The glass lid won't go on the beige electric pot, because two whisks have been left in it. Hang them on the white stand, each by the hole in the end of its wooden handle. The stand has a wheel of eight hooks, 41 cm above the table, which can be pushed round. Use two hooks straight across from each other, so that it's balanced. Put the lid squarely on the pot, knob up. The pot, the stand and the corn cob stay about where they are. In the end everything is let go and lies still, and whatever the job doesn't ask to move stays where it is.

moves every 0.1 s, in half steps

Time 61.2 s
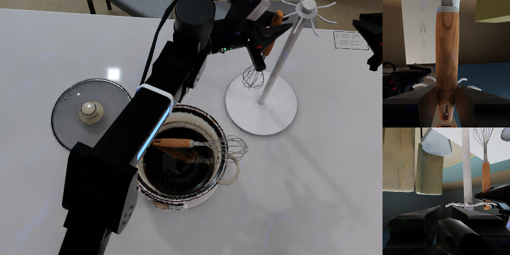C569 R573627350441542569423498436017 L547632352597503525475503597017

L512506503
L512508503
L510508502
L508508500
L504504500
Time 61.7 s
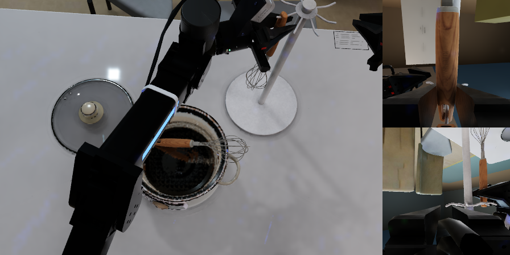C569 R573627350441542569423498436017 L549633353597503525475503597017

hold
hold
hold
R496502500500496502483 L500502500500500500527
R490506502502490504483 L500502500500500500527
R484510503504482504495 L494502498500500500521
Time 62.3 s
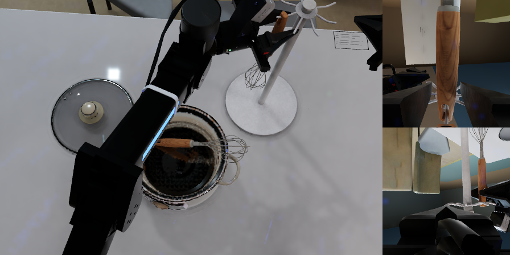C569 R572627350438540567426498433000 L549634353597503525475503597040

R478510505504476506500 L488502497
R476510505506474506500 L468498491
R474510503506474506500 L455486484
R474510507504482504500 L437492481504502504500
R473508511500492502500 L429506477504502510500
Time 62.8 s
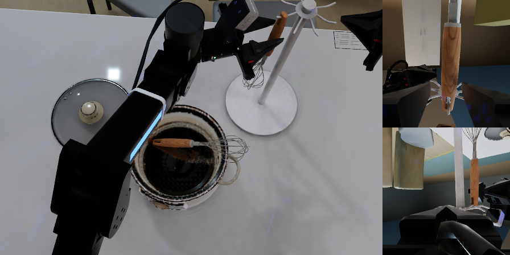C569 R567629352426535558438497422000 L540636349597506525475504597042

R475506513 L437514473503504512500
R481502515 L445524470505506520500
R485504517 L449536466505508526500
R489504516 L459534470505508524500
R494504502500514498500 L457538468505508526500
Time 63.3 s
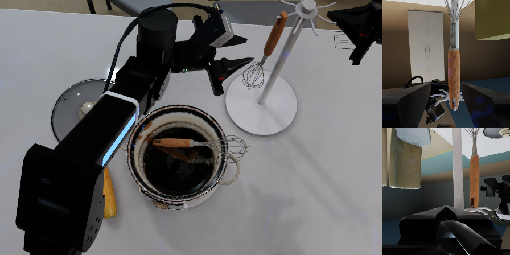C569 R562630355426535557438497421000 L528644343595522522478498598042

R501504488500526498500 L456544464505510532500
R502496490502526498500 L463532470503508526500
R502488492504528500500 L461538470503508526500
R499496488500534500500 L457546466505508530500
R500496490500528500500 L463536472503506524500
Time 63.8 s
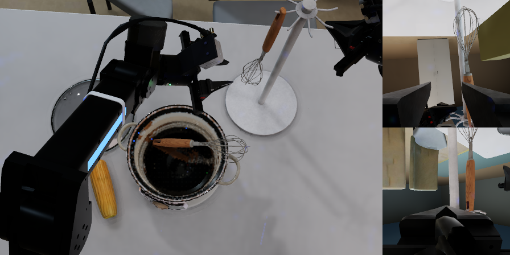C569 R561631351439536571424498435000 L519654337589542517485491598042

R498492492502530500500 L461538472503506526500
R497498488500534500500 L457544468505508530500
R496496492500530500500 L463536470503506524500
R496492494502530500500 L463538470503506526500
R494496490502534500500 L459542468505506530500
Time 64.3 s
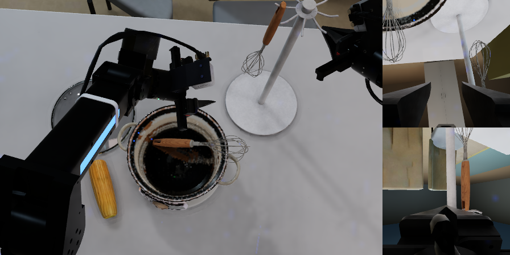C569 R558631348456537582412498453000 L510665331579560515492486599042

R494496492502528498500 L467534473503506524500
R494492494502530500500 L465538472503506524500
R494496492502536500500 L461544470503508528500
R494494494502530500500 L467536475501506524500
R494494498502532500500 L467538473501506524500
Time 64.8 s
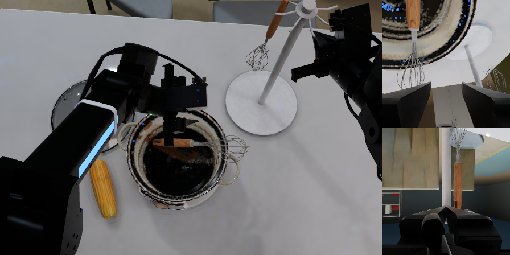C569 R555631345474537589404499473000 L502676325565575513500483599042

R494494496502536500500 L465544468503506528500
R494494496502530500500 L471536473503506524500
R494494498502530500500 L473540475503506524500
R494496500502534500500 L473548473503506526500
R492496500502532500500 L475544475503506524500
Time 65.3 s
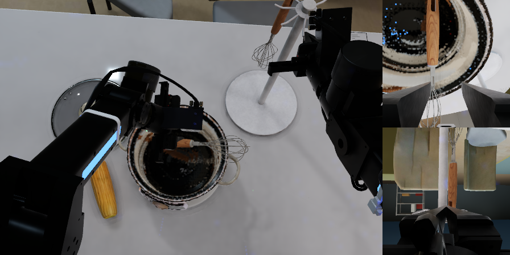C569 R551631345495537593400500494000 L494688319547587512508482598042

R496496502502530500500 L481548479503504516500
R496496504502532500500 L485556481501504512500
R494494504504532500500 L485562481501504512500
R492494506504538500500 L491538486500502506500
R492492508502544500500 L498510494
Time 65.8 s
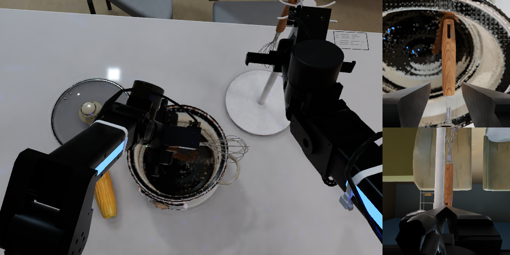C569 R546631346516537591401502517000 L490699316538592513513481597042

R492492510502546500500 L502496498
R493494512502548500500 L502496496
R497494514504548500500 L502496494
R499494516504548500500 L504496494
R501496516502548500500 L502496494
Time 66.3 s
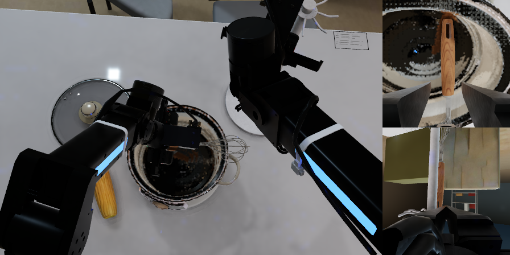C569 R542631351545537582412502547000 L491699316538591513513481597042

R503496516502550500500 L502496496
R507496514502550498500 L502496498
R509496514502550498500
R506496496500534496500
R503498476500518496500
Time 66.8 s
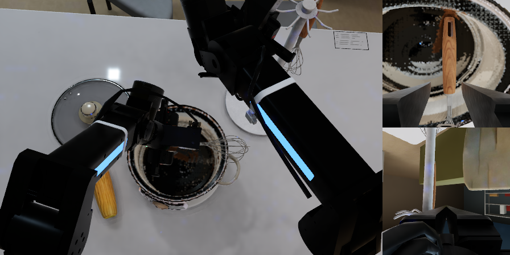C569 R540631355566537565429502571000 L491699315539591512513482597042

R494490464500506498500
R488488455500502498500
R496486448496488502500
R504486444494476508500
R510484454493468512500
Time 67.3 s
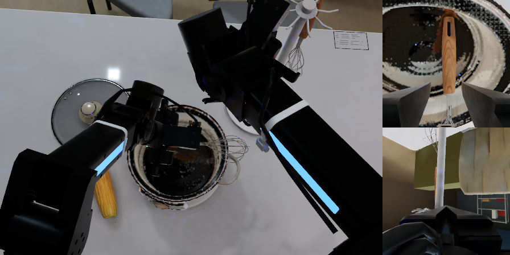C569 R538630343558543570422502563000 L491699315539591512513482597042

R512486458496464510500
R516494461498462506500
R516494465500460502500
R517490467506460500500
R517490467508460498500
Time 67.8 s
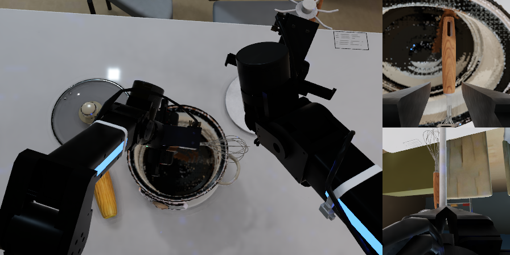C569 R542629333531547583407498536000 L491699315539591512513482597042

R511490482506476498500
R511488484508478496500
R513494481508478494500
R515492481508478494500
R508490490508486496500
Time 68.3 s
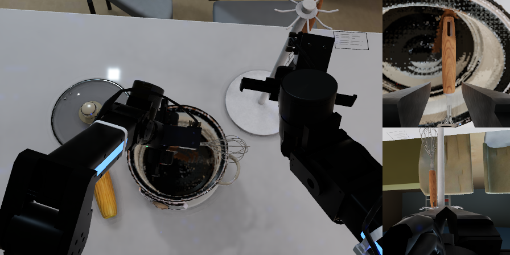C569 R544628329515542589402498518000 L491699315539591512513482597042

R508492490506488496500
R511494488508488496500
R513492487508488496500
R511492488508488496500
R511492488508486494500
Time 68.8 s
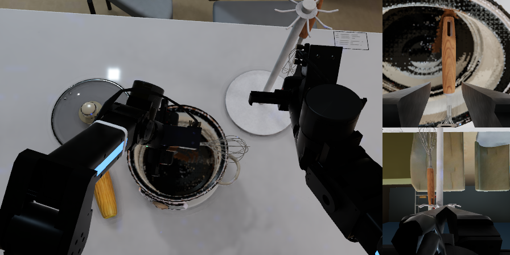C569 R545628326506539592400499507000 L491699315539591512513482597042

R508492492508492496500
R506492496506496498500
R504494500
R506496500
R506496498
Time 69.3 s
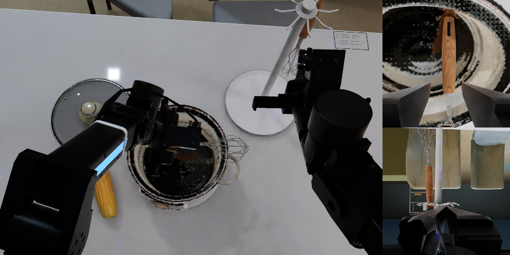C569 R546628326503537593400500503000 L491699315539591512513482597042

R506496498
R504496500
hold
hold
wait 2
R509506484 L502506500
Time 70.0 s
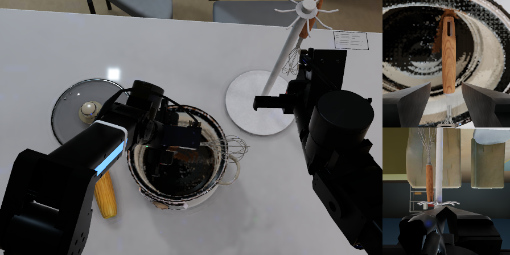C569 R546628325503536593400500503000 L491699315539591512513482597042

R513512469504502502500 L506510502502500500500
R520520449508500504500 L508514504
R523524441512500505500 L508520502502498500500
R514514459510498504500 L502518500
R512512458510496502500 L500516502
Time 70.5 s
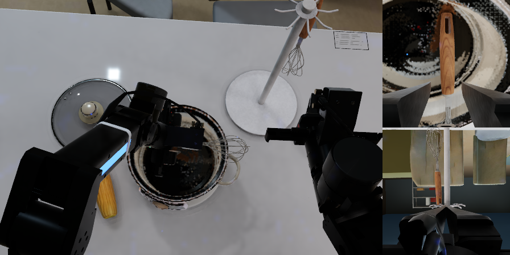C569 R551632314504530595400498505000 L493701316540591514513480597042

R516518447510496502500 L502516502502496502500
R518520445510498502500 L502518502
R518520445512498503500 L502518504
R521522441512496503500 L500520504
R518520445510496502500 L500518504
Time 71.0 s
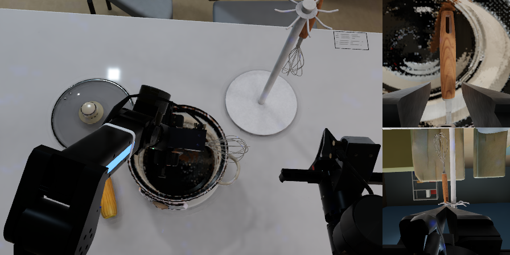C569 R557638300503522598400496504000 L494703316540591514512479597042

R517520443512496501500 L500516504502498502500
R517522441512496501500 L500516504
R516522447510496498500 L500518504
R507514468504496498500 L498516502
R503516472502496498500 L498512502
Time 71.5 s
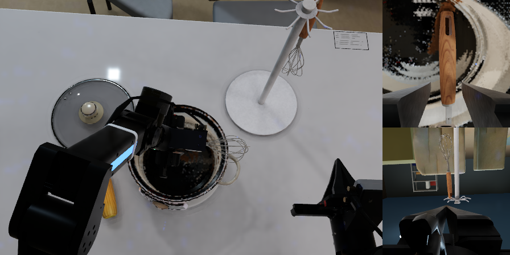C569 R561641289502513599400496503000 L495705317540590515512479597042

R505516470 L500510504
R505518472502496500500 L500512504
R503518478 L498512502
R501514482500496498500 L498512502
R499512484500496498500 L498510502
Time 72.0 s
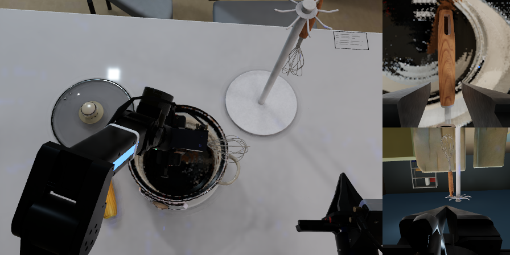C569 R563643283502510599400496502000 L495706317540590515512478597042

R501512484 L498510502
R501512486500496500500 L496510502
R499512486 L496510502
R497510488 L496510502
R496508494 L496508502
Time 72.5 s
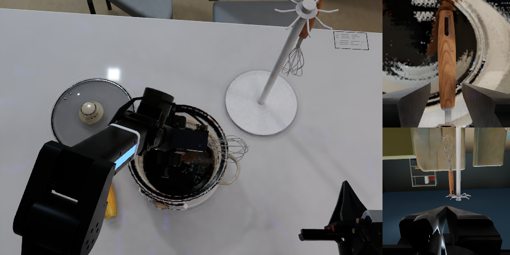C569 R564644281501509600400496502000 L495707317540591515512478597042

R496508498 L498506500
R496506500
R496504500
R496502500
R496502500
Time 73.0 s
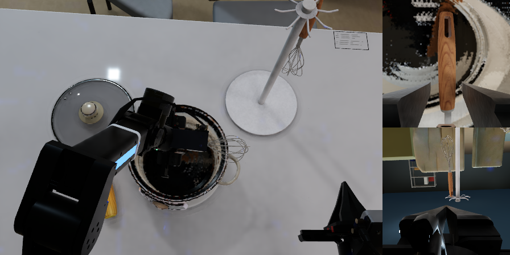C569 R564645281501509600400496501000 L495707317539591516511478597042

R498502500
hold
hold
hold
L500500500500500500460
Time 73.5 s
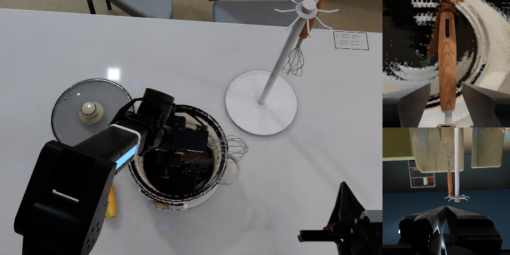C569 R564645280500510600400496500000 L495707317539591516511478597035

L500500500500500500460
L500500500500500500471
L500500500500500500479
L500500500500500500479
L500500500500500500479
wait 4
L502488496
L504474494
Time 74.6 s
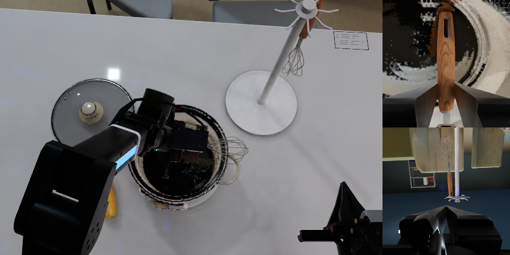C569 R564645280500510600400496500000 L495707317539591515511479597021

L510452490
L516434495
L522418493508502498490
L524410493512506501490
L524418499522512501490
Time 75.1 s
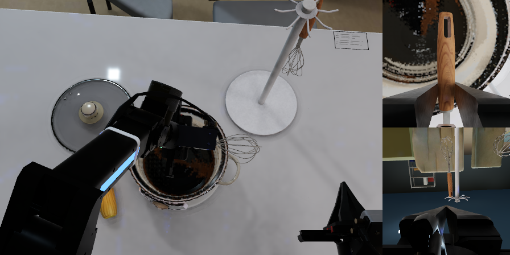C569 R564645280500510600400496500000 L499691315539590519514474596021

L520430503530518503490
L516446505538522506490
L518448511540522504490
L517452515542522504490
L517452517542522504490
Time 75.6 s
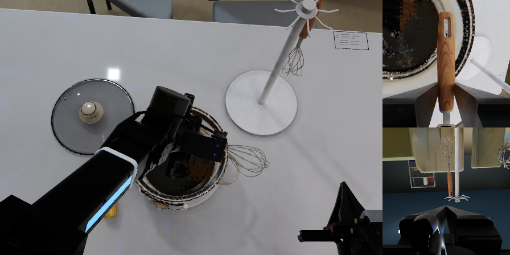C569 R564645280500510600400496500000 L503681315540585535530452582021

L517452517544522504490
L519452517544522504490
L519452517544522504490
L519452517544522504490
L519452519544522504490
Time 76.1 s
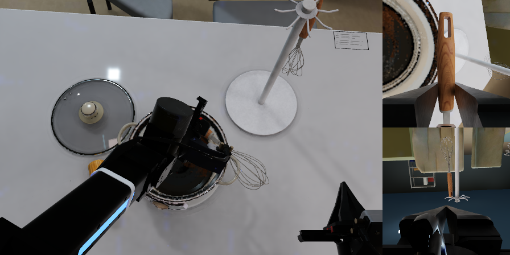C569 R564645280500510600400496500000 L506674317544573552544432558021

L519450521544522504490
L519450521544522504490
L521448519544522504490
L521450519544522504490
L523450519546520504490
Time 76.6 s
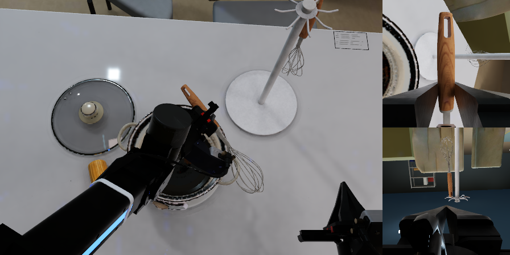C569 R564645280500510600400496500000 L510666320551558563555421528021

L523450519546520504490
L523450519544522504490
L523454521544522504490
L523458519544522504490
L523458519544520506490
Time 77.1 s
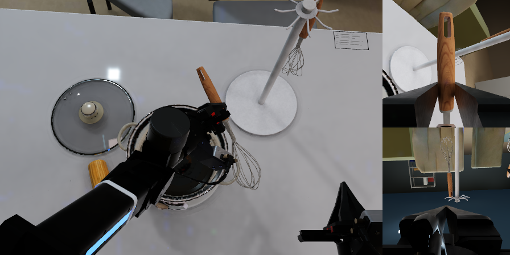C569 R564645280500510600400496500000 L516659323561540569560420493021

L523456517544520506490
L525456519546520504490
L525456521546520504490
L523456521546518504490
L523456521546518504490
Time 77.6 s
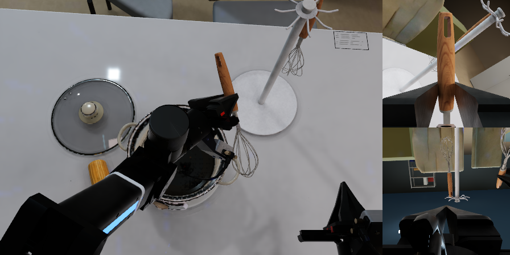C569 R564645280500510600400496500000 L522654327570522568560430461021

L523458521546518504490
L523460521546518504490
L523462521546518506490
L525464519546518506490
L525468519546518504490
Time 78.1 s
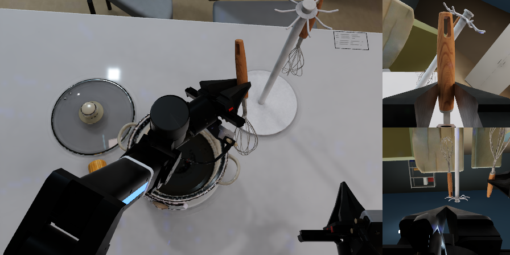C569 R564645280500510600400496500000 L528649331579505560554449433021

L525470519546518504490
L525472521546516506490
L525472521546516506490
L527476521546516504490
L527480521544514504490
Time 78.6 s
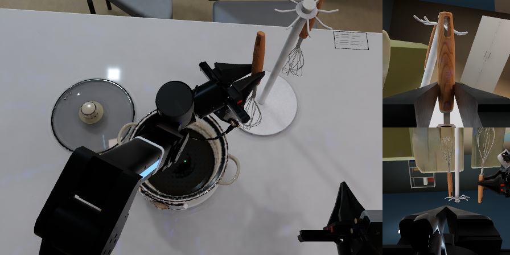C569 R564645280500510600400496500000 L535646336588491548544475414021

L519484513530508503490
L516488511522506503490
L515490513520504501490
L516496511518504501490
L514496509516502501490
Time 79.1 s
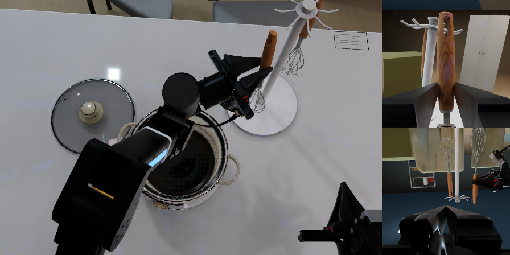C569 R564645280500510600400496500000 L539646339590487541540488409021

L512490509514502501490
L512490511514502501490
L512494509514502501490
L510496506512502501490
L506494504508500500490
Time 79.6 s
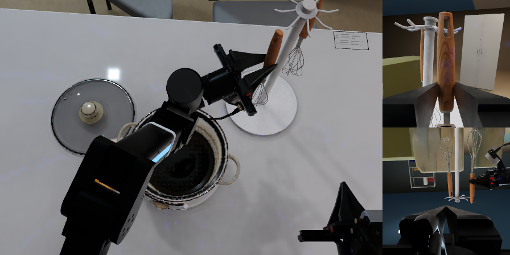C569 R564645280500510600400496500000 L542646341591485538538494407021

L502492504
L500492504
L498492502
L498492502
L498492502
L500494502
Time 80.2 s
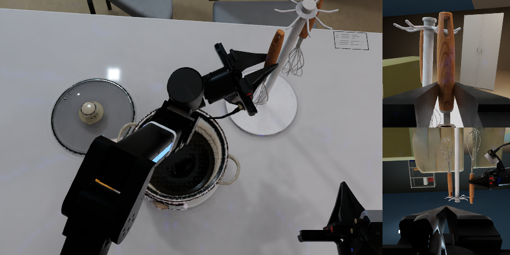C569 R564645280500510600400496500000 L542646341591485538537496407021

L500494502
L498494502
hold
hold
hold
L504500504
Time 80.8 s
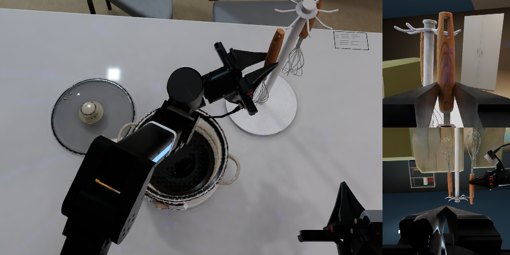C569 R564645280500510600400496500000 L542645341591484538538497408021

L506500506
L508502508
L508506506
L508508506
L506506506
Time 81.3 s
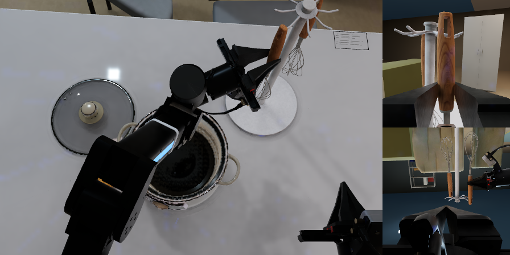C569 R564645280500510600400496500000 L543644342591483538538497408021

L504506504
L502506502
L502506500
L502506500
L500506500
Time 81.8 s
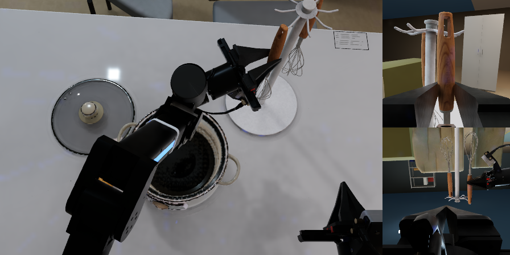C569 R564645280500510600400496500000 L543645343591484538538497408021

hold
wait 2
L504502502
L506502506
L508502508
L510500508
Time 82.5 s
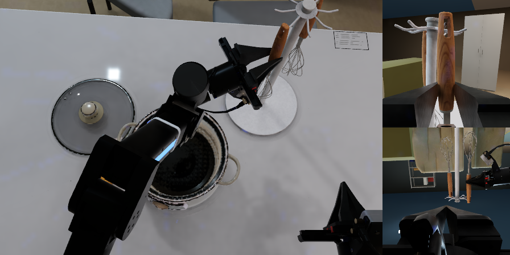C569 R564645280500510600400496500000 L544645344591484538538496408021

L510502508
L510502506
L508504508
L508506508
L508508508
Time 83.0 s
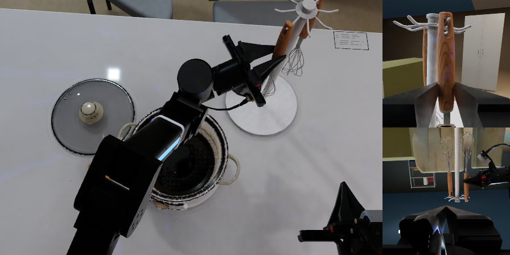C569 R564645280500510600400496500000 L546646346591484538538497408021

L508510508
L508512508
L506514506
L504512504
L502512502
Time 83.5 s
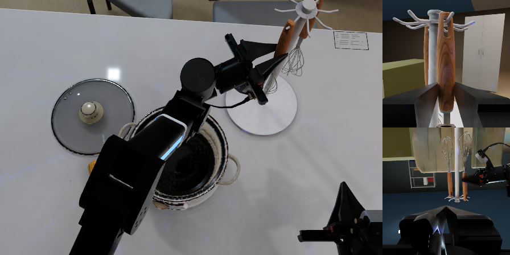C569 R564645280500510600400496500000 L548647347591483538538497408021

L500512500
L500510500
L500510500
L500510500
L500512500
L500510500
L500504500498500500540
L500500500500500500540
L494498498502500500540
L488486493504500498520
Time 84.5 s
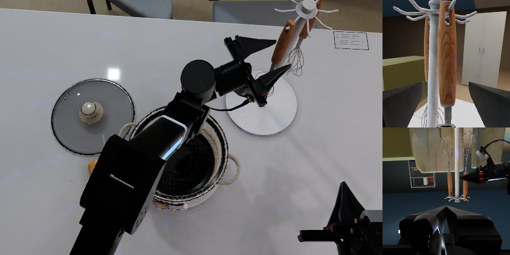C569 R564645280500510600400496500000 L547650347591486539538495408064

L471482485504502498506
L457472480506502496500
L437472481500494500500
L427480483490484504500
L448478488492486502500
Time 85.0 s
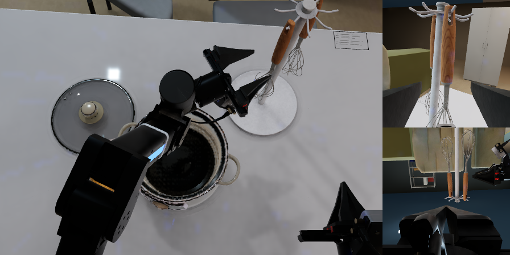C569 R564645280500510600400496500000 L536651342590492544543491410068

L448484496490484504500
L436500497482480507500
L448494502486484505500
L446496506486482505500
L438506501482480507500
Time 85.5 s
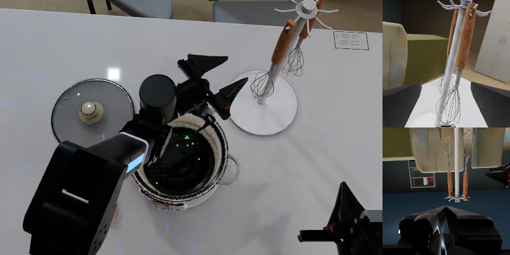C569 R564645280500510600400496500000 L523655341583505556556481419068

L454500500488486505500
L448500506488484505500
L440508503482480507500
L452502504486484507500
L448502506486484507500
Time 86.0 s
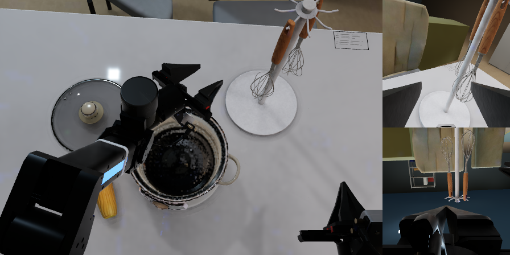C569 R564645280500510600400496500000 L510660341574520565568474431068

L442510503482482509500
L452504504486484507500
L450506506486482507500
L442512505484482509500
L452506506488486507500
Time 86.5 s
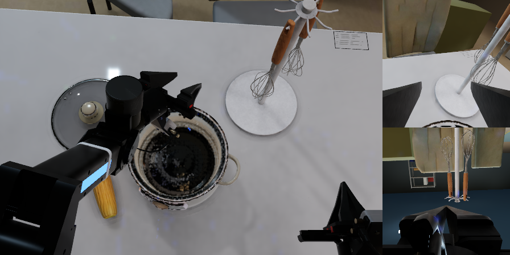C569 R564645280500510600400496500000 L497666342562537569578470446068

L448510508486484507500
L442514505482480509500
L454508504486484507500
L448508506484484507500
L444512508482482509500
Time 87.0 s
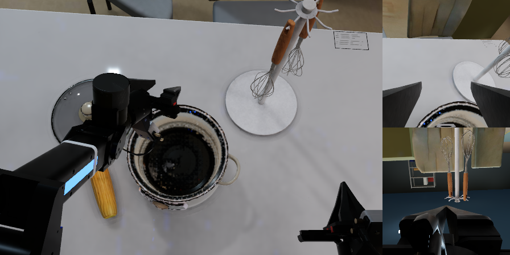C569 R564645280500510600400496500000 L485673342549553569587469462068

L452506508486484507500
L450510508486484507500
L444514508482482509500
L452508508486484507500
L450516506484484509500
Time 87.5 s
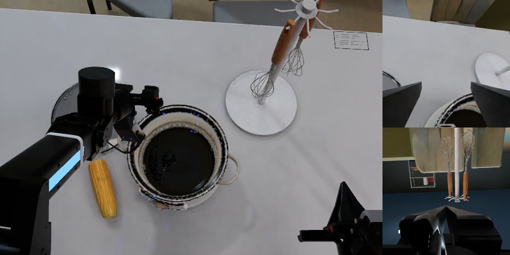C569 R564645280500510600400496500000 L473678342535566566593471478068

L444524508479484511500
L452516508484486509500
L450520504482484509500
L446526506479482511500
L454520506484486507500
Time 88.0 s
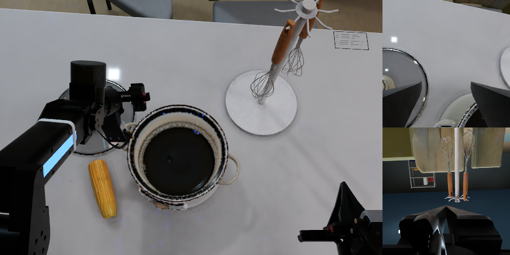C569 R564645280500510600400496500000 L461686343521579557597478494068

L448522504482484509500
L444526506480482509500
L454520504484484509500
L452524502482484509500
L446528506478482509500
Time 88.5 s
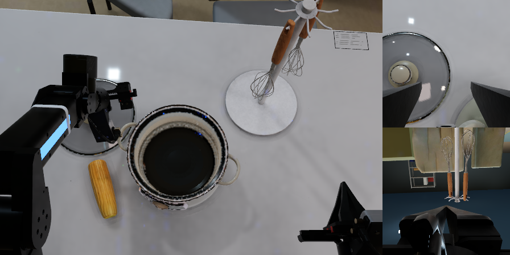C569 R564645280500510600400496500000 L450693344509589545599486508068

L454522504482484507500
L450528498482484509500
L452530502482486509500
L450532502482486509500
L456530498486488505500
